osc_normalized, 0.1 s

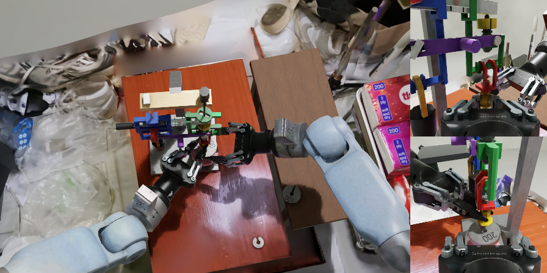R 471 -47 100, 21 84 -51, 97 -25 0, 58. L 473 -40 138, 70 -66 -26, -68 -73 0, 18. Camera 108 6 1352, 30 -4 -95, -13 -99 0

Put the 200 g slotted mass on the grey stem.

[-0.001, 0.000, -0.012, 0.000, 0.000, 0.000, 0.67, 0.000, 0.000, 0.000, 0.000, 0.000, 0.000, 1.00]
